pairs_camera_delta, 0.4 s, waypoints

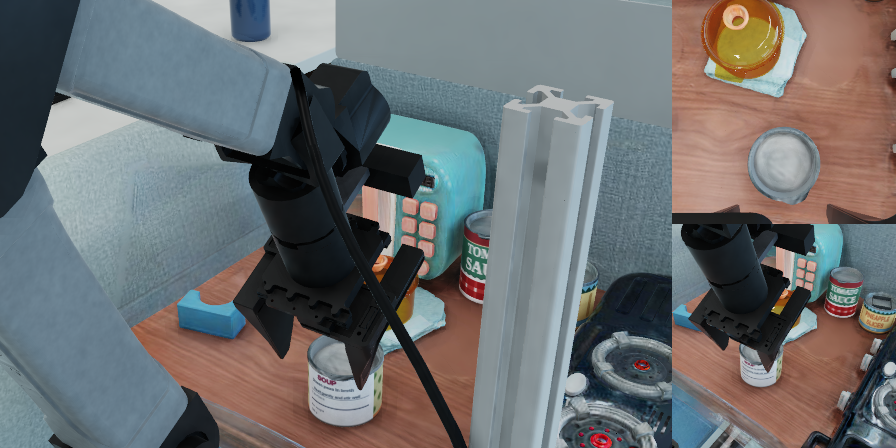R -13 114 696, 21 62 76, 86 26 -45, 74. Camera 511, 0 -88 -48

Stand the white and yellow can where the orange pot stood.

position x=+17 y=+13 z=+37 rotation rx=-0.2 ry=-0.2 rz=+0.1
